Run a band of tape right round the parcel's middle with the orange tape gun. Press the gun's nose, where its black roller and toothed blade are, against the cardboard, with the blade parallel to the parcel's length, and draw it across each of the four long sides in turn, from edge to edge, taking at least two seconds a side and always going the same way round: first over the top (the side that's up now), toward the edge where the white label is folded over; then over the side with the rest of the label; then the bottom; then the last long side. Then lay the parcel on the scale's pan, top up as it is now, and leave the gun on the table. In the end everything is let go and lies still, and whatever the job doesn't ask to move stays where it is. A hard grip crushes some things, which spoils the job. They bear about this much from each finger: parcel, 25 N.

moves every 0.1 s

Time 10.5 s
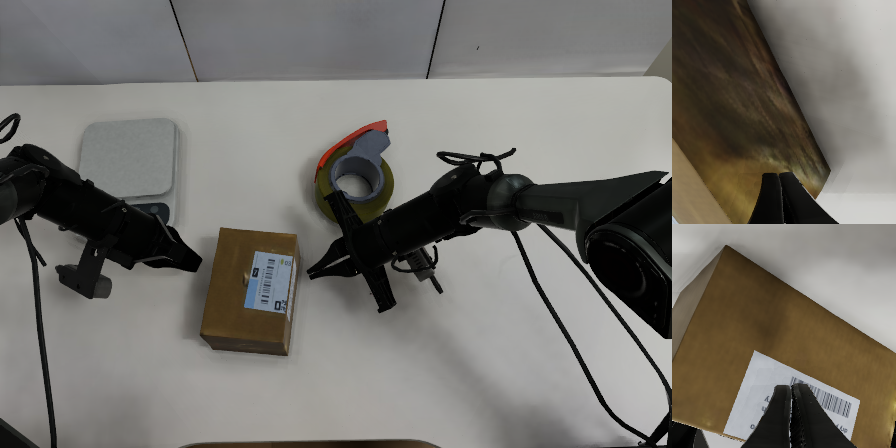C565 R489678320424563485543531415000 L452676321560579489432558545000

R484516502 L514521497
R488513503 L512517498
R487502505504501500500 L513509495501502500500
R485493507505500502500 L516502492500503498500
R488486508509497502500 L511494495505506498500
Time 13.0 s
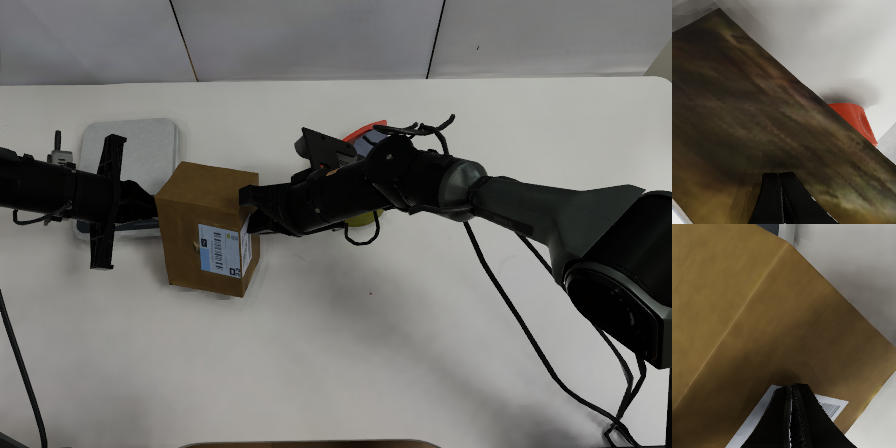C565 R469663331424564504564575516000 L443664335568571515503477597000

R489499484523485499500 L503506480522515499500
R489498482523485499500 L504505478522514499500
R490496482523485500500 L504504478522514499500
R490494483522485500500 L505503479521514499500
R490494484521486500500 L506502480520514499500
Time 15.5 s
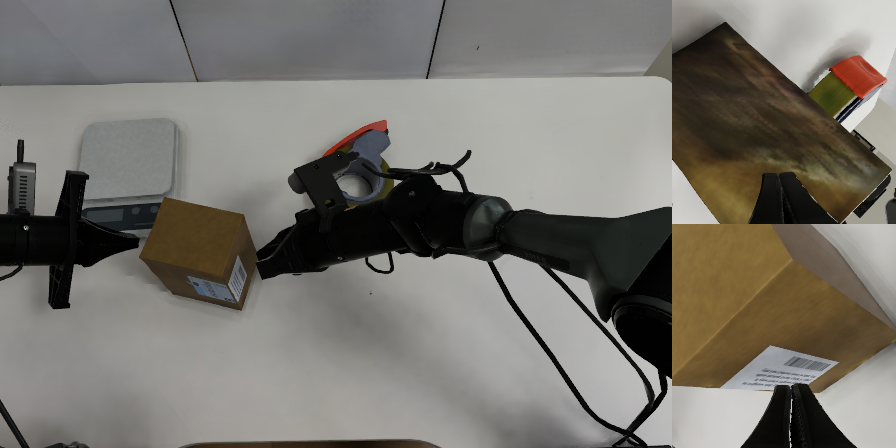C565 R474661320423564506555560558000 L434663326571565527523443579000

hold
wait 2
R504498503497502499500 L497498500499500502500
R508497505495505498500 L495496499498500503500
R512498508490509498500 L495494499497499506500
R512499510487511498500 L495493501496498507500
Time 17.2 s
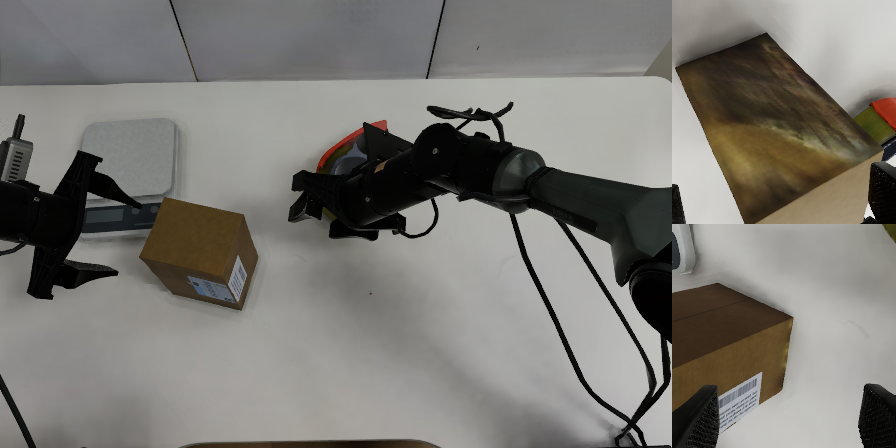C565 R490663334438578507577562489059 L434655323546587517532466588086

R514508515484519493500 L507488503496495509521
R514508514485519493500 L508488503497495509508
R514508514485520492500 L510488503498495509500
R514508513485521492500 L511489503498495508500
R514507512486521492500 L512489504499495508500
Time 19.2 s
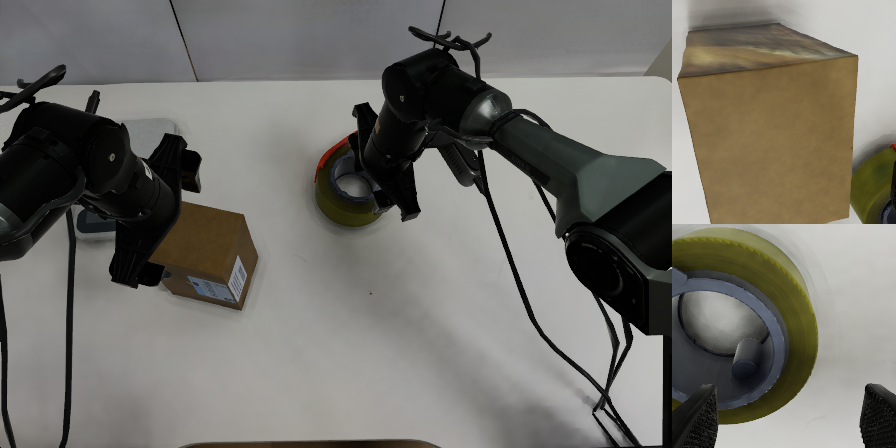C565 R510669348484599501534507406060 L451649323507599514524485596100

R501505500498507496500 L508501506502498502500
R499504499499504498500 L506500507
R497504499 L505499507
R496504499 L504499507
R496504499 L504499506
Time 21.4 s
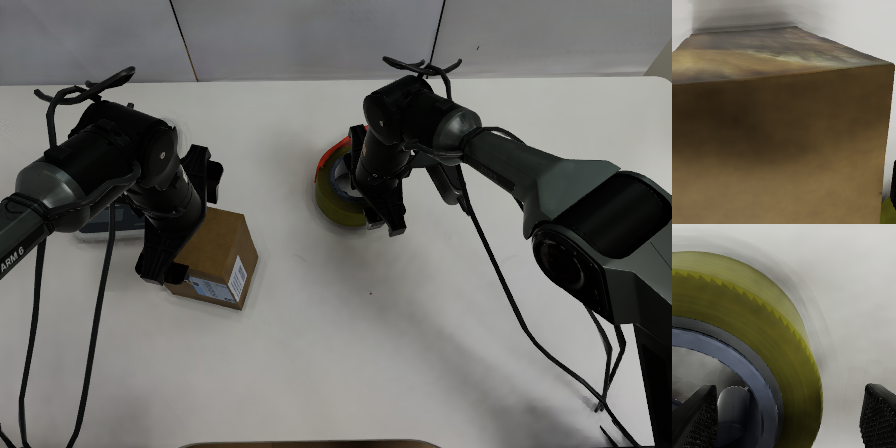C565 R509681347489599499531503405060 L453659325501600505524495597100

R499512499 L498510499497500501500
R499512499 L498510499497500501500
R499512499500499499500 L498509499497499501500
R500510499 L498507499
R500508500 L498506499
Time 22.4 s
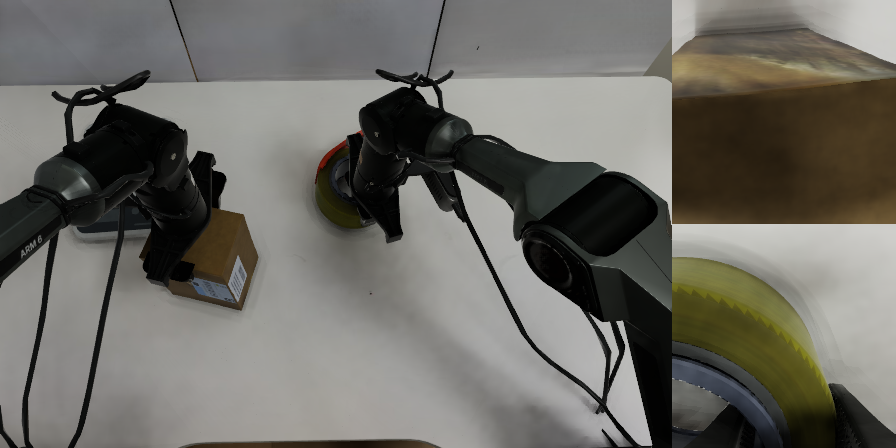C565 R509685347490600499531502405028 L453663325500600501524499597088

R500501500500500500473 L498501498499500500492
L498501498499500500492
L499501498499500500492
L499501498499500500492
L500501498499500500492
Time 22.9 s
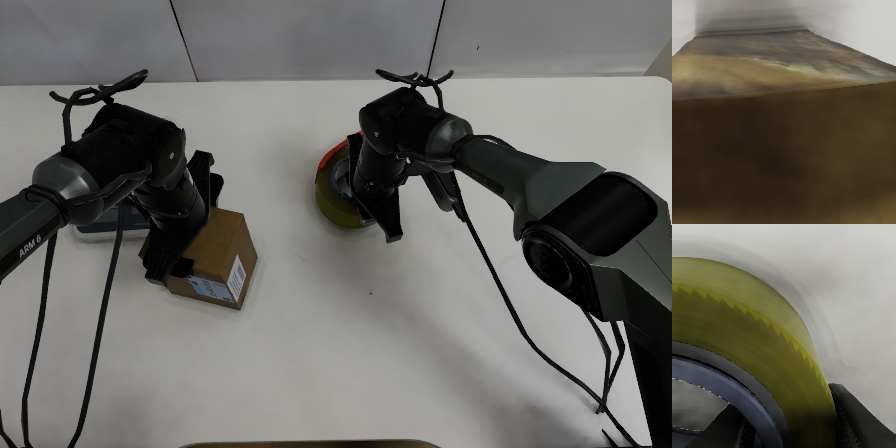C565 R509685347490600499531502405028 L453663325500600501524499597081

L500501498499500500495
L500501499499500500495
L500501499499500500506
hold
hold
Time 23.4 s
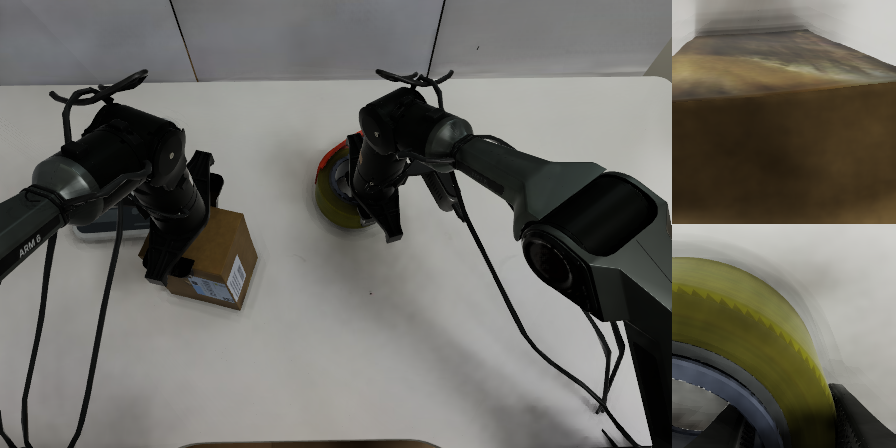C565 R509685347490600499531502405028 L453663325500600501524499597081

hold
R502496496499499500490 L500498500501500500500
R503490491499497500490 L500495500503500499500
R506484479498492499490 L504493499502498499500
R508479468498488498490 L507492498501497500500
R505479472499489499490 L508492499501497500500
R502477469500488500490 L512491498501496499500
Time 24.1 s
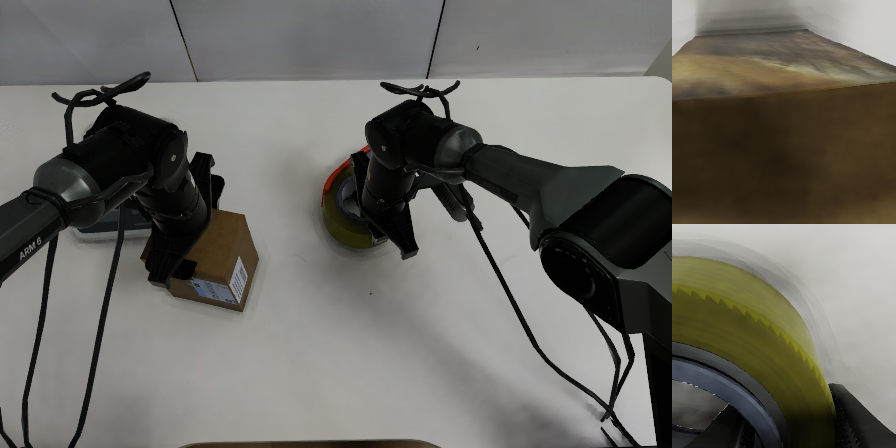C565 R512684339494600494539497408028 L453663324500600501522499598081

R501475468501486502490 L516491499502495499500
R501472464501484502490 L520491499502493499500
R498476476503488503490 L516492500502495499500
R495479475503488504490 L516494500501495499500
R495481471504487505490 L517495499500494500500
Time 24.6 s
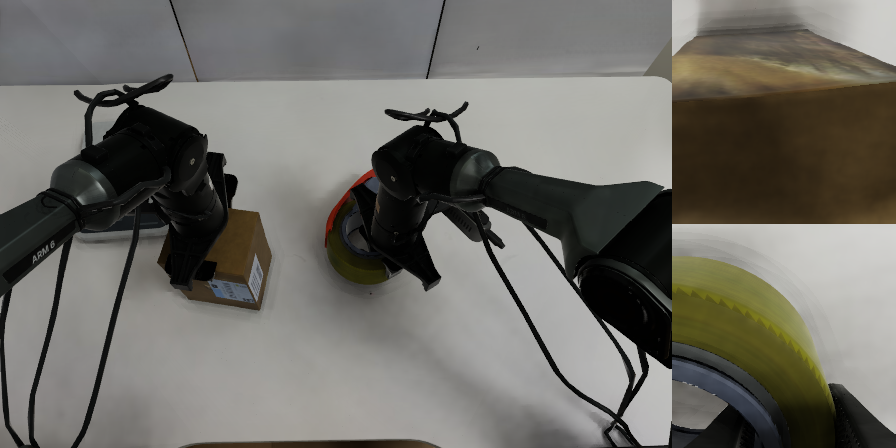C565 R516680324497599489554493416028 L458662324501600502516498599081

R494481465504485505490 L520496498500493500500
R493483475504488505490 L515495499500495500500
R491484475503489505490 L512496499500496500500
R490485471503488505490 L510497500500497500500
R489486464503486505490 L511498500499496500500
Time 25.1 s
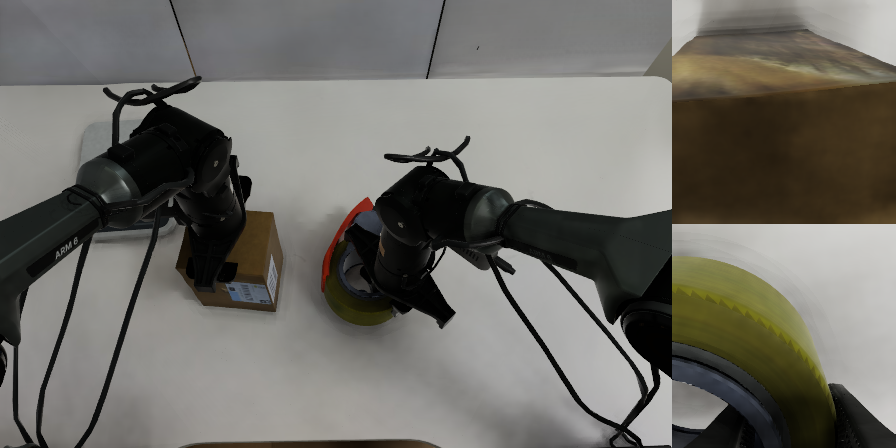C565 R516677308497599488569494428028 L464663323500600500508500600081

R490487474503489505490 L509497500
R489488474502488505490 L507496500
R488487470501487504490 L505496499
R487487464500485504490 L505496499
R488488473500489504490 L505496500
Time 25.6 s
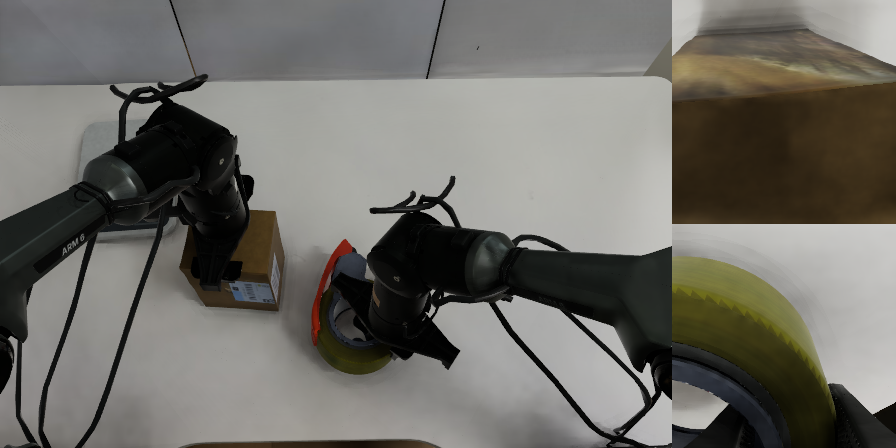C565 R514676294498599486580493441028 L464663323500600499507501600081

R488487473500488502490 L505496500
R487486469499485501490 L504496500
R487486470499485500490 L502497500
R483484468499481499490 L501498500
R477483469500479498490
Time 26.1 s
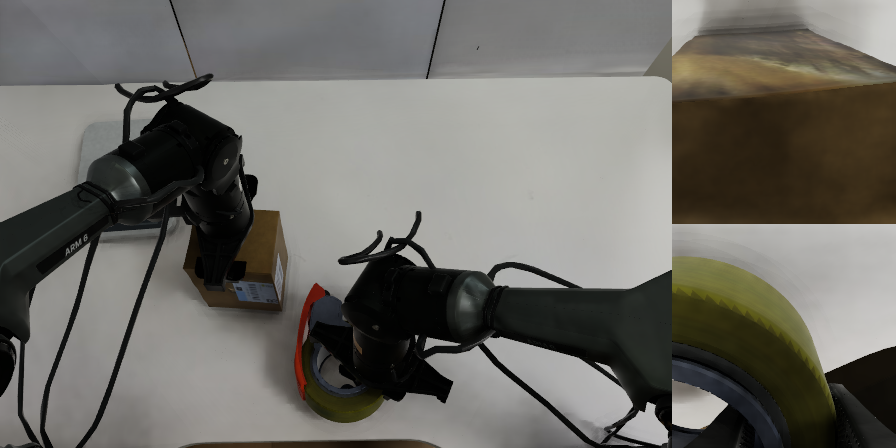C565 R509674281504598482590489458028 L465662323500600499506501600081

R465485478502479498490
R459488488505481499490
R460490496506484500490
R460492505507488502490
R461494511508492503490
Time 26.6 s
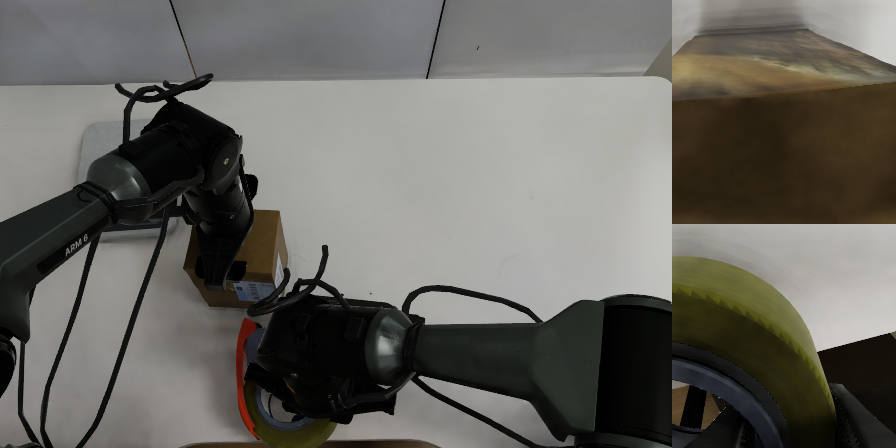C565 R494674277509599488597489478028 L465662323500600499506501600081

R463495514508494504490
R468494513507496504490
R475492513506497504490
R480491513505499504490
R483491512505499504490
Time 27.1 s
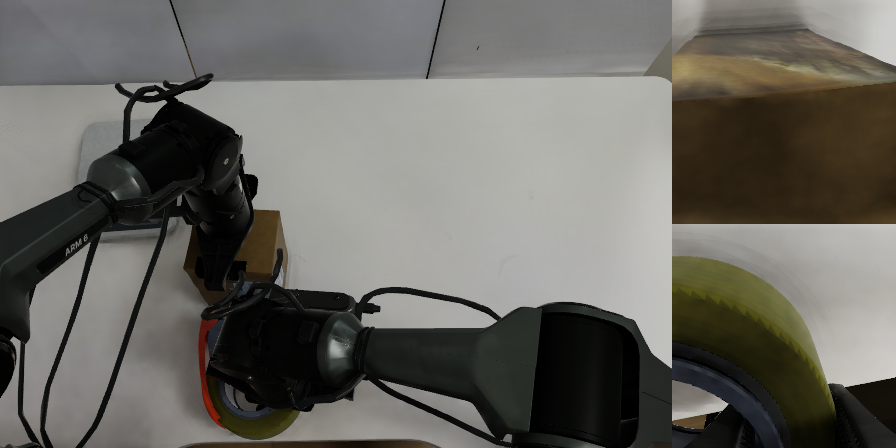C565 R484676281507600495598493482028 L465662323500600499506501600081

R485490511504500503490
R487489511504500503490
R488489510504500504490
R489489510504500504490
R488489511504501504490
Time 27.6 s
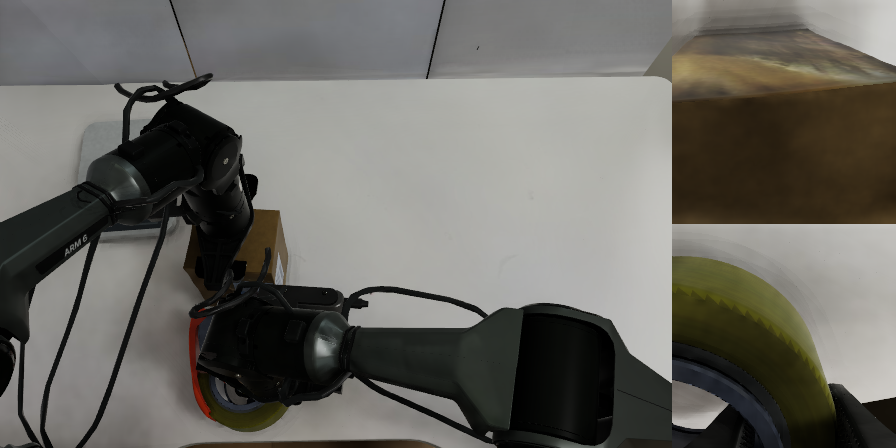C565 R481677283506600498598494483028 L466662323500600500506500600081

R487488511504501504490
R489487510503501504490
R492487508502500504490
R494486506502500503490
R495486505502500503490
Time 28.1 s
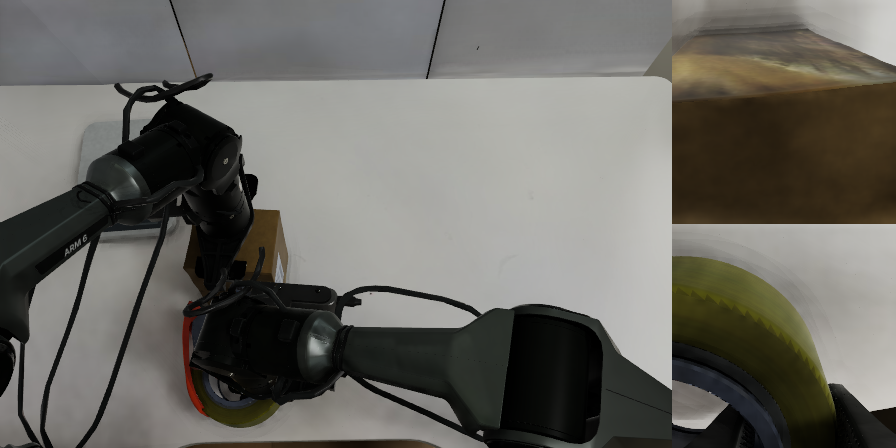C565 R479678284505600499598495483028 L466662323500600500506500600081

R495486505502500503490
R495487505502500503490
R496488504502500503490
R497489503
R498492502
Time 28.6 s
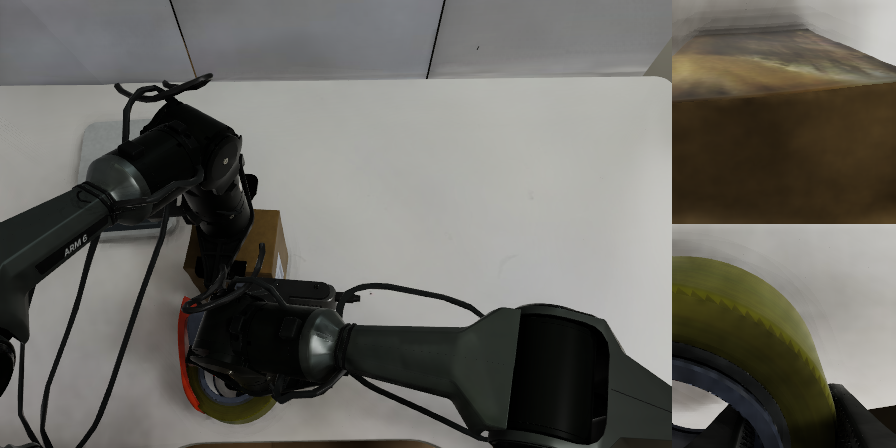C565 R478675285503600500598497483028 L466662323500600500506500600081

R498496501
hold
hold
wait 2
R508501505
R515501509500498500490
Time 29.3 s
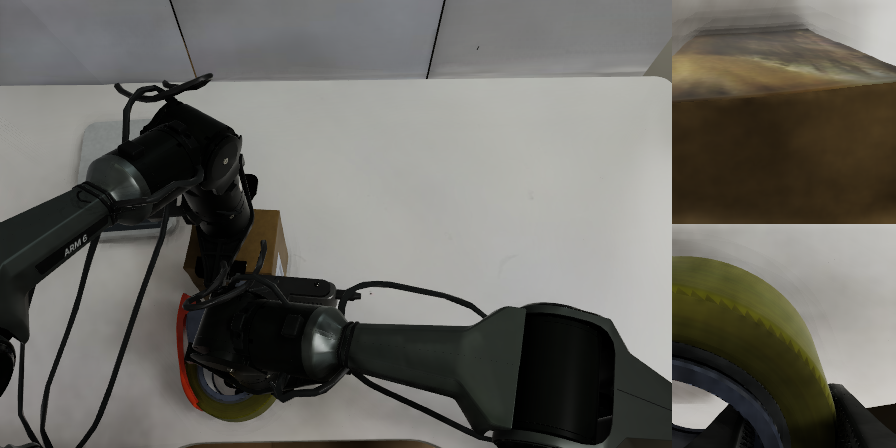C565 R479674286503600500598497482028 L466662323500600500506500600081

R516501510
R511502512
R504502512
R501502512
R500502510
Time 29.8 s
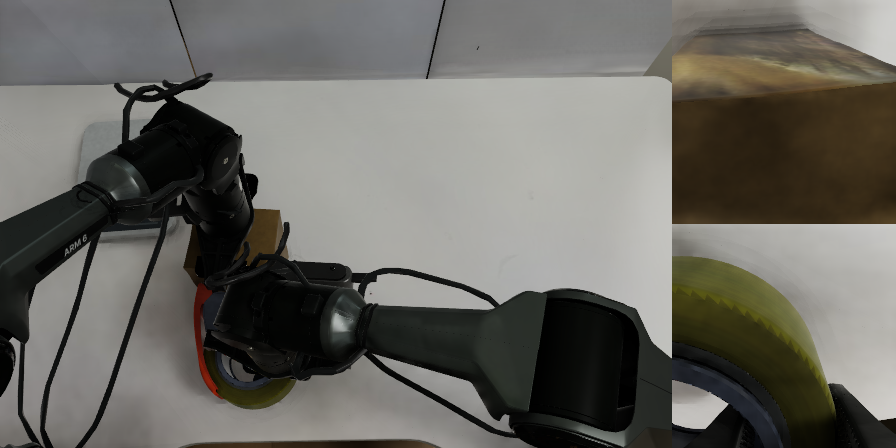C565 R483674290504600500599496485028 L466662323500600500506500600081

R501502510 L500503500
R502502510 L500504499
R504502508 L499505499
R506502506 L499506498
R505502504 L498506497
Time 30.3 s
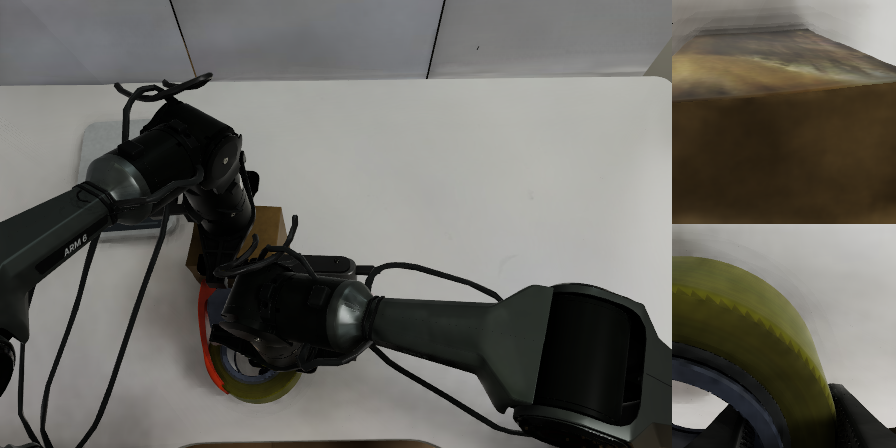C565 R484674292504600500599496486028 L466662324501600502506498600081

R503502504 L497506496
R501502504 L497506496
R501502504 L497506496
R500502504 L498506496
R500501503 L498505497
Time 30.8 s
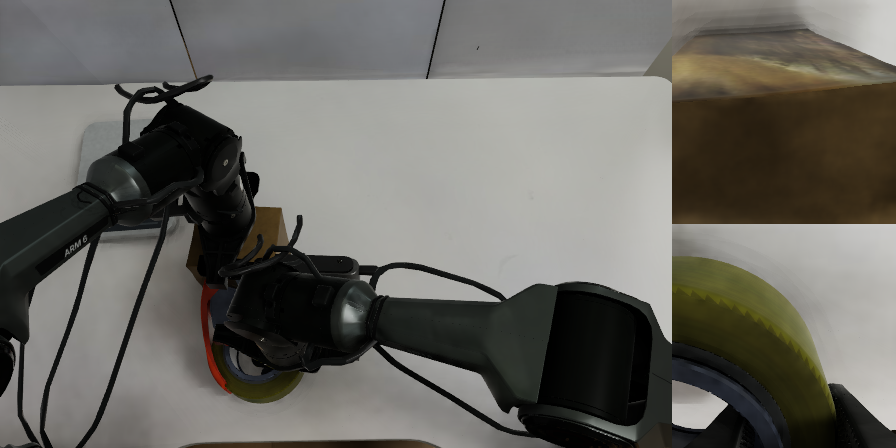C565 R485675292504600500599496487028 L466662324501600502506498600081

R500500503 L498504497
R500500503 L498503497
R500499502 L498503497
R500499502 L498502497
R500499502 L498502497
R500499502 L498502497
R500499503 L498501497
R500499502 L498501497
R500499502 L498501497
R500499502 L498501498
R500499502 L498501498
R500499502 L498501498
L498501498
L498501498
R504500500 L499501498
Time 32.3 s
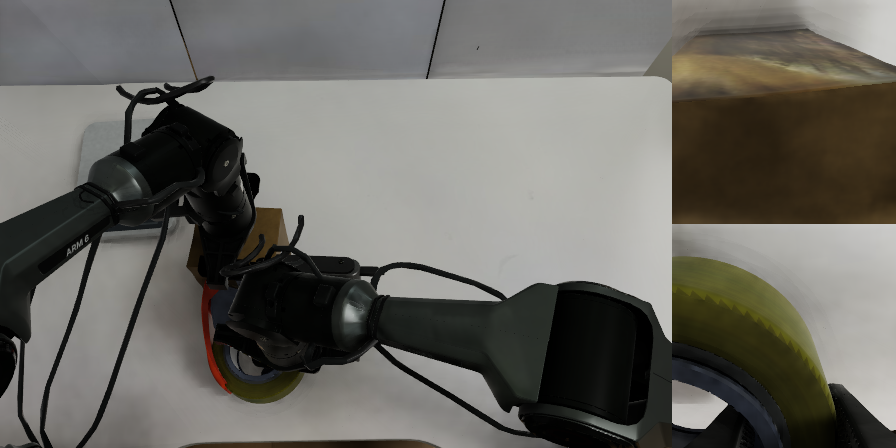C565 R485675292503600500599497486028 L466663324501600501506499600081

R508500499 L499501498
R511501499 L498501498
R513501499 L498501498
R514502499 L499501498
R515503499 L499501498
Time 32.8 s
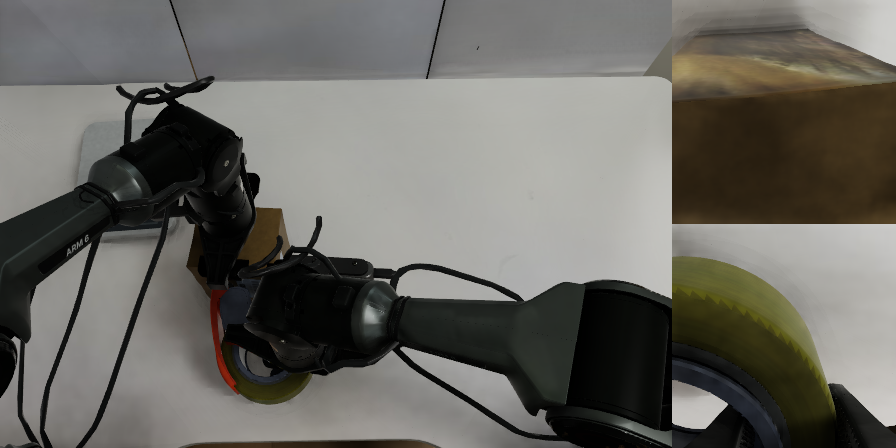C565 R488674291501600500599499485028 L466663324501600501506499600081

R516504499 L499501498
R517505499500500497490 L499501498
R518505499500499497490 L499501498
R519506499499499496490 L499501498
R519506500499499496490 L498501498
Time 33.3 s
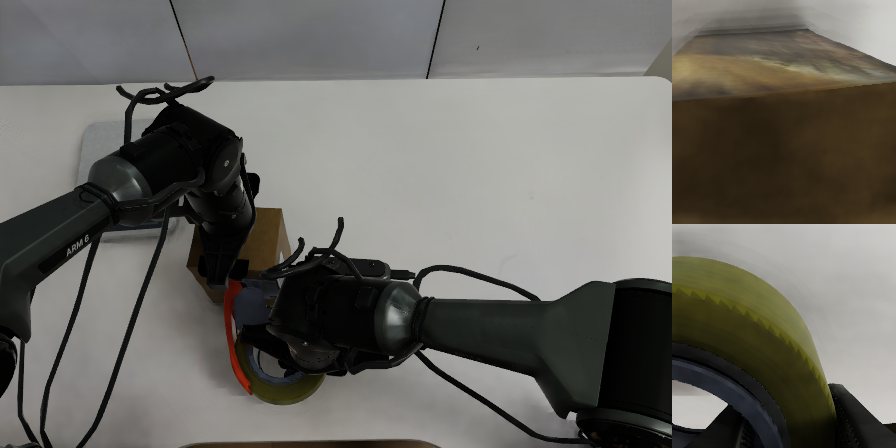C565 R492673291500600501599500485028 L466663324501600501506499600081

R519506499499499496490 L498501498
R520507499499500496490 L499501498
R520507498499500496490 L499501498
R520507498499500496490 L498501498
R520507498499500496490 L498501498
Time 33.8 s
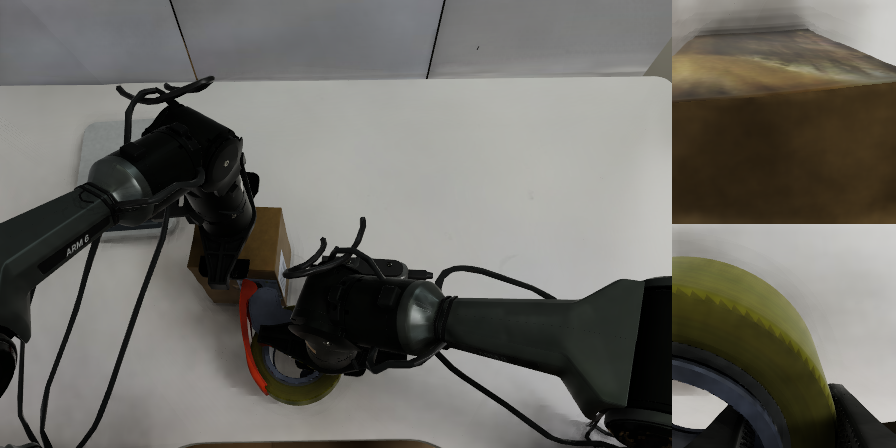C565 R497673291500600501599500485028 L466663324501600502505498600081

R520507498499500496490 L498501498
R520507498499499496490 L498501498
R520507498499499496490 L498501498
R520507498499499497490 L498501498
R520507498499500497490 L498501498
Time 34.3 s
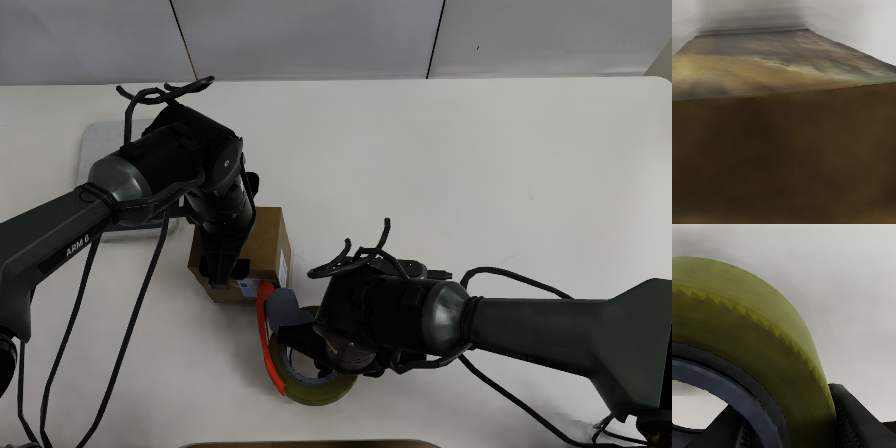C565 R503673291500600501599500485028 L466663324501600502504498600081

R520507498499500496490 L498501497
R519507497499500496490 L498501497
R519507497499499496490 L498501497499503501500
R519507495499499497490 L498501498499503501500
R519507493499499497490 L498501498499503501500
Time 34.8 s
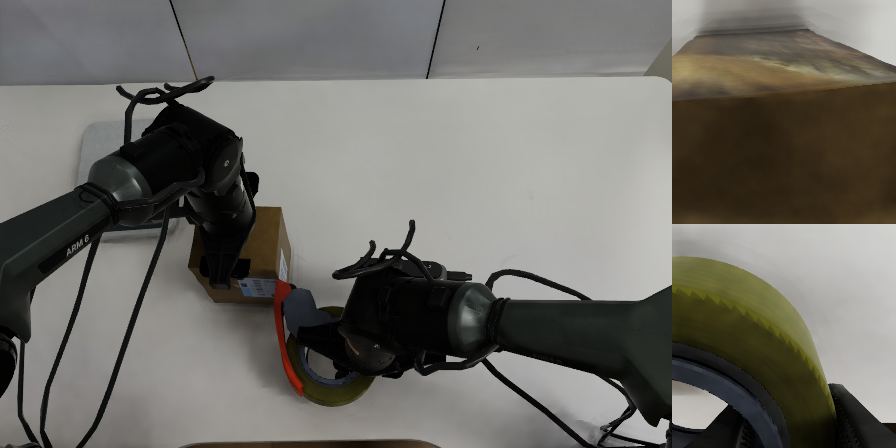C565 R508673291500600501599500483028 L466663324501600502504498600081

R516507487499499496490 L498497498499503501500
R511507479499497496490 L498494498
R493506465498491497490 L500494501501519501500
R479506457497487498490 L503494505503537499500
R480506463497487498490 L505495508504535498500
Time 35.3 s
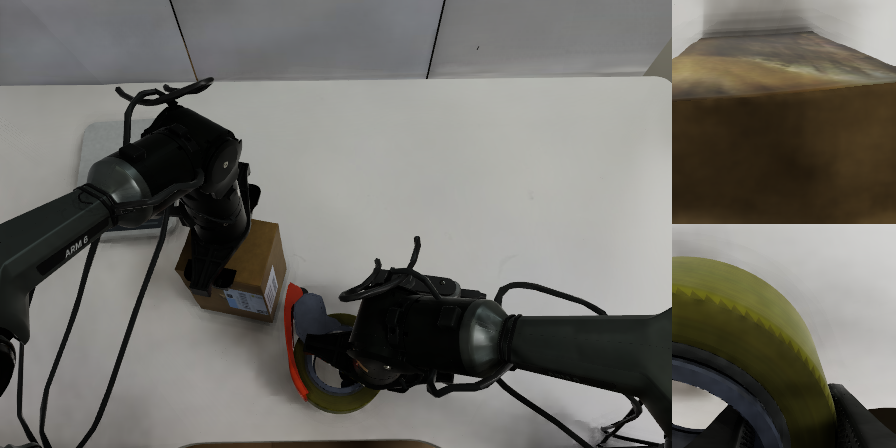C565 R508673286501600503598500478028 L464663321497600496526505597081

R475506470497487497490 L507495510504542497500
R470507473497487496490 L508494511505548496500
R466507480497486496490 L508494512505555496500
R470507484497486496490 L509494513506552496500
R478507487497487495490 L510494514506542495500
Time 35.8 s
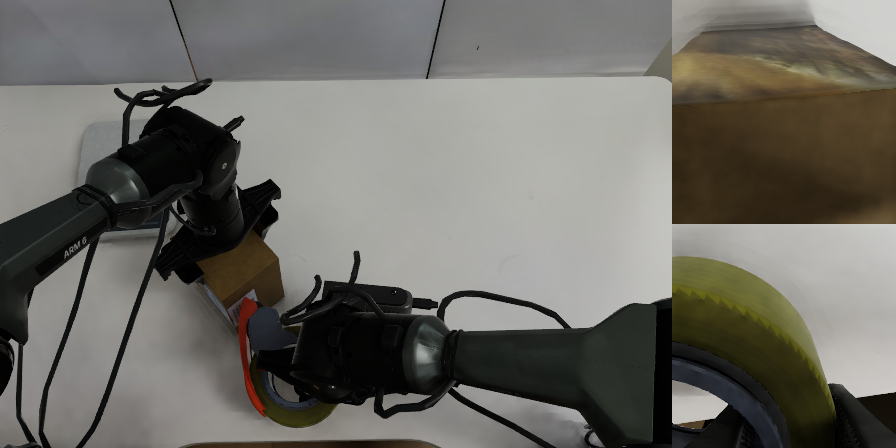C565 R497672284500600504598501482028 L463663320496600495575506566081

R482507490497487496490 L510494513506535495500
R483507492497487497490 L510494512505529495500
R485507493497488497490 L511494512505524495500
R487507494498488498490 L511494511505520495500
R489507494498489498490 L511494511505516495500
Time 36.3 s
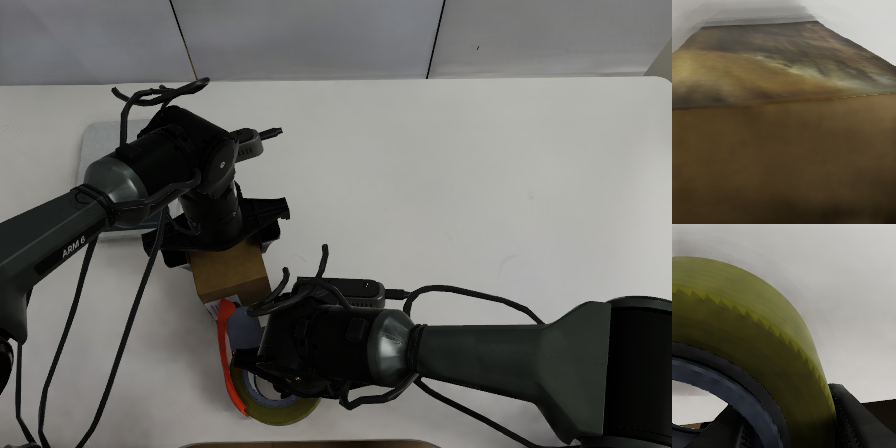C565 R491673285502600503599498487028 L463663321496600496596505529082

R489506494498489498490 L511494510505514496500
R489506494498490499490 L511494510505513496500
R492506495498490499490 L511494509505509496500
R494506495498491499490 L511495509505506496500
R495506494498491499490 L511495509505503496500
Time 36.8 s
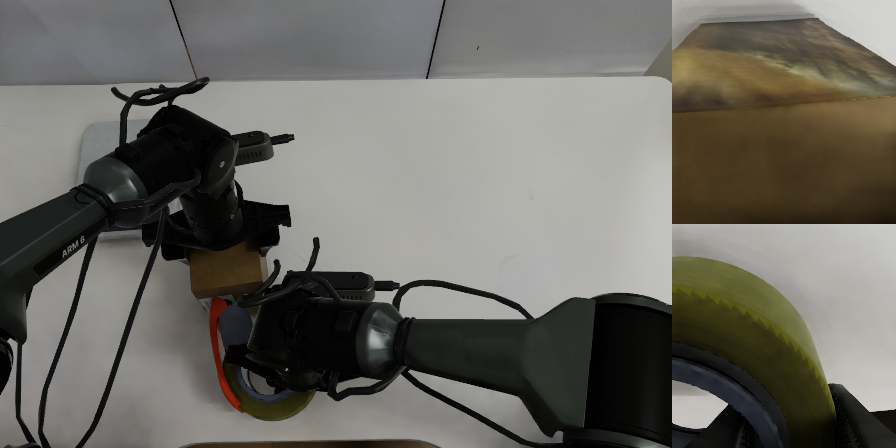C565 R489673287502600502599498490028 L463663322496600497598504517081

R496506493498492499490 L511495509504502496500
R496506492498492499490 L511495509504502496500
R495506492498493499490 L511495509504501496500
R495506491498493499490 L510495508504501496500
R496506491498493499490 L510495508504500496500
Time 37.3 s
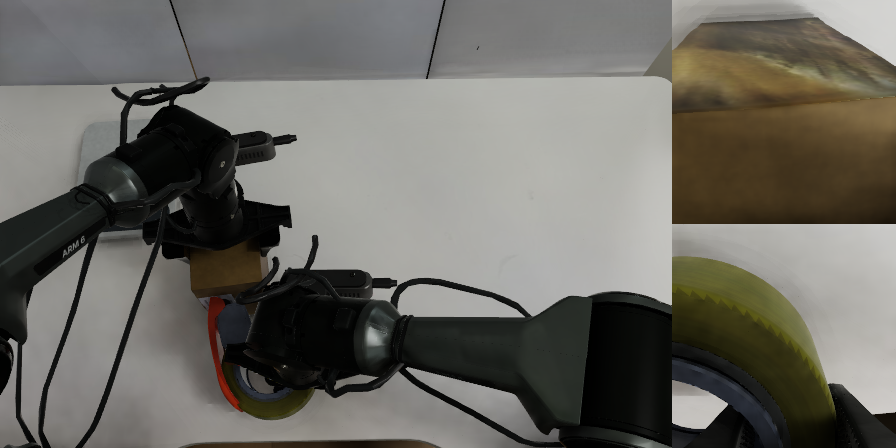C565 R489673287502600502600498491028 L464663322497600497599504515081

R497505491499493499490 L509495507504500496500
R498504492499495499490 L506496506503499497500
R498502493499496499490 L502497506
R499501494 L500497505
R500501495 L499497505
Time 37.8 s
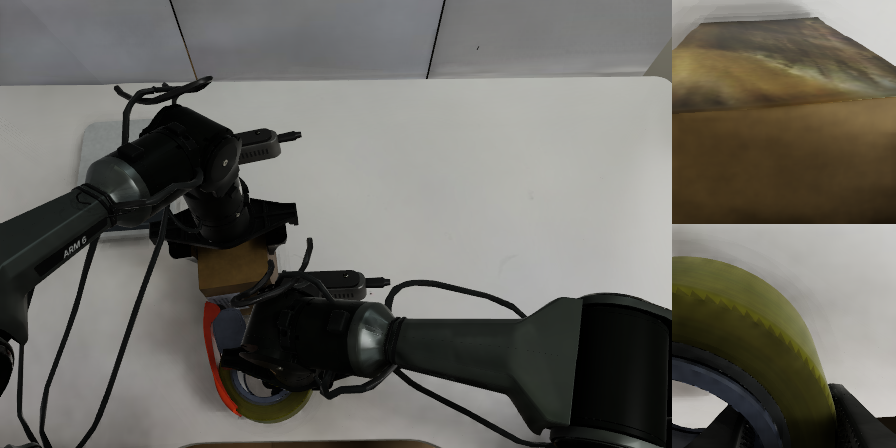C565 R488674286503600502600498495028 L466662322500600498599501516081

R502501496 L498498504
R502501497 L498498503
R502501498 L498499503
R502501499 L498499502
R502501499 L498499502
R502501499 L498499501
hold
R509501506500498499490
R516502510500497499490
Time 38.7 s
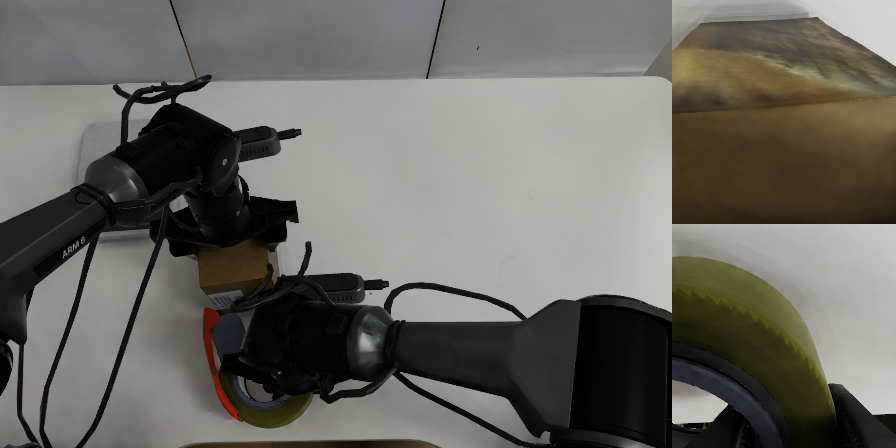C565 R489675285504600501600496498028 L466662323500600499599500516081

R516501511500497499490
R509498516
R501495518
R498495518 L500501500
R496495516
